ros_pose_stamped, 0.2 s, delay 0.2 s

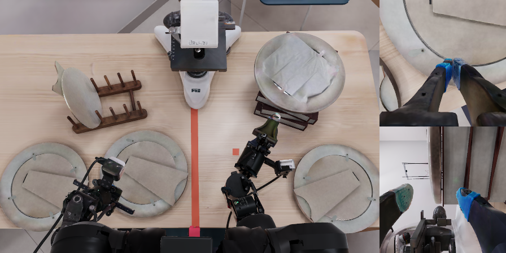R 335 -205 121, 86 -52 0, 0 0 -100, 51. L 176 201 48, 33 -19 -93, -46 -89 2, 0. Camera 7 3 998, 34 1 -94, -2 -100 -1
right_pose: {position: {x: 0.3350, y: -0.2050, z: 0.1211}, orientation: {x: -0.347, y: 0.617, z: -0.615, w: 0.347}}
right_gripper: {position: 0.0513}
left_pose: {position: {x: 0.1756, y: 0.2012, z: 0.0481}, orientation: {x: 0.954, y: -0.228, z: 0.185, w: 0.053}}
left_gripper: {position: 0.0000}

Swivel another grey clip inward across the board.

right_pose: {position: {x: 0.3349, y: -0.2050, z: 0.1209}, orientation: {x: -0.347, y: 0.617, z: -0.615, w: 0.347}}
right_gripper: {position: 0.0512}
left_pose: {position: {x: 0.1888, y: 0.2375, z: 0.0417}, orientation: {x: 0.970, y: -0.154, z: 0.187, w: 0.038}}
